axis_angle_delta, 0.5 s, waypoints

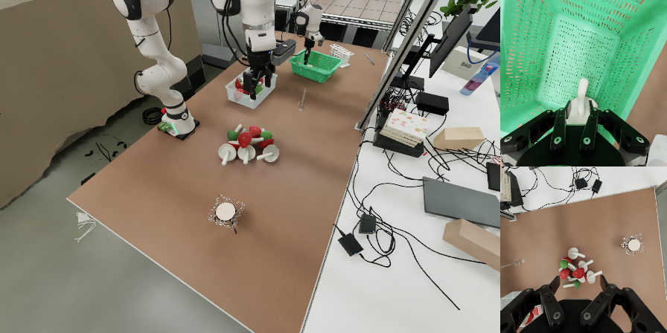R 566 -574 456, 5 2 -100, -15 -99 -3, 88. L 443 462 91, 0 -2 -100, 14 -99 2, 43. Camera 851 -1144 874, -31 51 -80, 87 48 -2

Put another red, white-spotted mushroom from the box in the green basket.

left position: 1.9 2.8 14.0; rotation: -0.49 0.22 -0.84 15.0; gripper: 8.0
